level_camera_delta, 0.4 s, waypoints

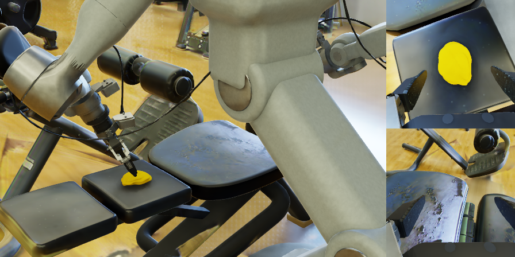R 220 548 1552, -65 56 51, 60 -4 80, 100. L -169 666 1245, 39 91 18, 42 0 -91, 90. Camera 720, 0 41 91, 100 0 0

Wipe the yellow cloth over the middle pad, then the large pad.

L512532507499500500497
